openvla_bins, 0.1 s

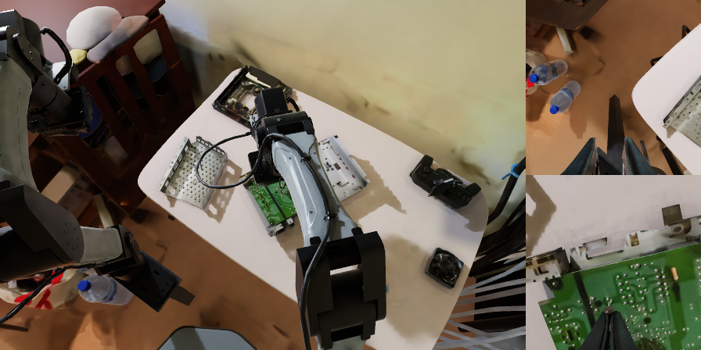R 21 -2 773, -7 26 96, 96 -25 14, 3. L -356 -92 683, -5 25 97, 97 -23 10, 18. Camera 789, 0 -43 -90

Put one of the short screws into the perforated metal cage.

116 127 129 132 126 126 0 128 128 128 128 128 128 48
